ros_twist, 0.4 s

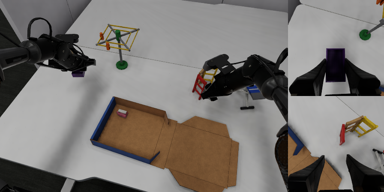R 484 -178 124, 30 32 -90, 70 -72 -2, 53. L 483 327 111, 47 11 -88, 25 -97 1, 43. Camera 5 -61 689, 57 15 -81, 25 -97 0

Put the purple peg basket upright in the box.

right_twist: {linear: {x: 0.038, y: -0.105, z: 0.019}, angular: {x: -0.03, y: 0.01, z: -0.27}}
right_gripper: {position: 0.058}
left_twist: {linear: {x: -0.044, y: -0.106, z: 0.009}, angular: {x: 0.00, y: 0.00, z: -0.12}}
left_gripper: {position: 0.031}
